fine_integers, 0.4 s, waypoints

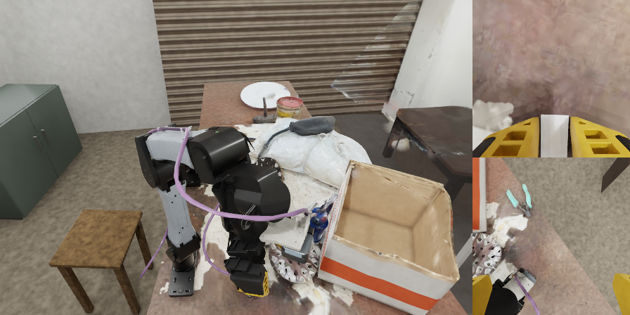R 215 -451 331, 43 -24 -87, -50 -87 0, 93. L 188 -309 14, 13 -34 -93, -95 -31 -2, 20. Camera 130 -753 798, 4 81 -59, 100 -5 0
21489,-45114,33136,28217,-7546,7436,9298,18823,-30891,1412,23483,-17120,4525,2042

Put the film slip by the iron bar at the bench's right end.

21565,-45187,33139,28170,-7444,7413,9300,18794,-35095,1412,22698,-16685,5410,1702
